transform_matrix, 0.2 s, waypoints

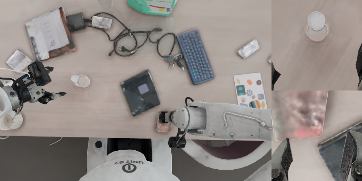R 206 -162 74, -11 21 -97, 3 98 20, 54. L 354 262 251, 36 -61 -71, -87 -50 -1, 84. Camera 301 1 951, 3 -3 -100, 0 -100 3
right matrix: -0.993 0.033 -0.112 0.206 0.010 0.979 0.206 -0.162 0.117 0.203 -0.972 0.074; gripper: 0.054
left matrix: 0.352 -0.865 0.356 0.354 -0.617 -0.501 -0.607 0.262 0.704 -0.006 -0.710 0.251; gripper: 0.084

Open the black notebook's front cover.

right matrix: -0.983 -0.116 -0.143 0.264 -0.164 0.901 0.401 -0.154 0.082 0.417 -0.905 0.076; gripper: 0.045
left matrix: 0.352 -0.867 0.353 0.354 -0.613 -0.498 -0.613 0.262 0.708 0.000 -0.707 0.251; gripper: 0.085
